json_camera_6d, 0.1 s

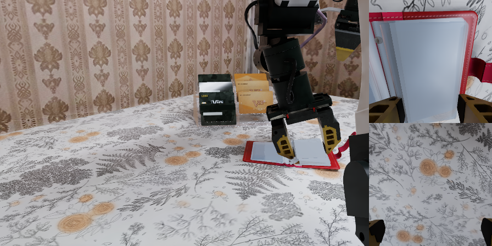R 366 -163 706, -17 91 37, 45 -26 85, 92. L 217 46 532, 33 92 19, 90 -25 -35, 49. Camera 228, 0 -95 -30
{"right": {"position": [0.366, -0.163, 0.706], "rotation": [-0.876, -0.311, 0.369, 0.451, -0.261, 0.853], "gripper": 0.092}, "left": {"position": [0.217, 0.046, 0.532], "rotation": [0.275, -0.291, 0.916, 0.903, -0.249, -0.350], "gripper": 0.049}}

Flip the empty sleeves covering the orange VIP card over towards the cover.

{"right": {"position": [0.366, -0.163, 0.706], "rotation": [-0.876, -0.310, 0.368, 0.451, -0.260, 0.854], "gripper": 0.091}, "left": {"position": [0.212, 0.035, 0.528], "rotation": [0.283, -0.288, 0.915, 0.797, -0.460, -0.391], "gripper": 0.047}}
